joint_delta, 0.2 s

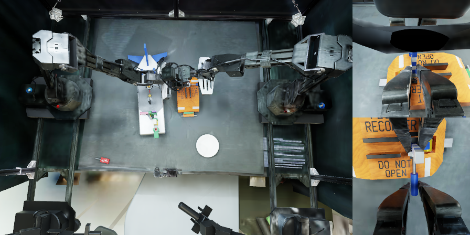R joints -12 6 31 2 43 -16, 70 -116 60, 1 16 -99, 100 5 2, 10. L joints 9 23 36 8 -36 -4, 65 -49 69, 6 -92 -40, -100 -6 0, 6. Camera -248 -16 963, 18 0 -98, 3 -100 0

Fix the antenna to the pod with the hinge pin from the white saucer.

R501503489506494481490 L500500500500500500494
